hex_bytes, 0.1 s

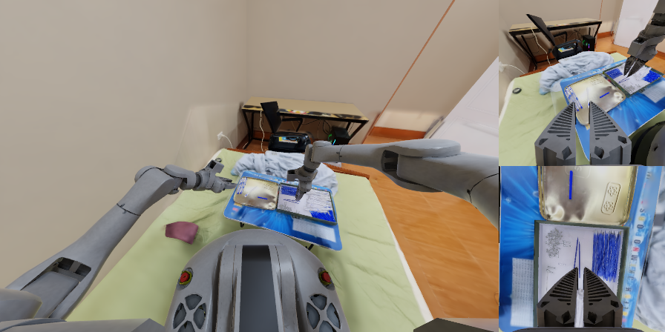R 294 698 504, 0 100 0, 19 0 98, 13. L -88 565 500, 49 68 54, 74 0 -67, 33. Base. Camera 730, 0 66 75, 100 -1 0

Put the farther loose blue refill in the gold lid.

7FE7FF817800800800E25800800800800800800B77800800800
